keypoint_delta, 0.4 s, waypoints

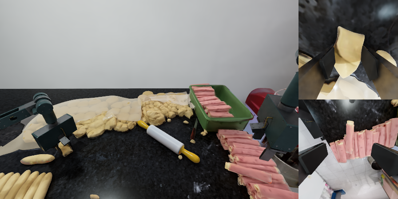R 370 389 307, 1 100 0, 34 0 94, 80. L -410 574 442, -1 100 -1, -52 -2 -85, 40. Base. Camera 601, 0 55 83, 100 0 0

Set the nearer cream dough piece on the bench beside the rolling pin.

R500500500500500500500500500 L500487500502501503498501495 B500500500
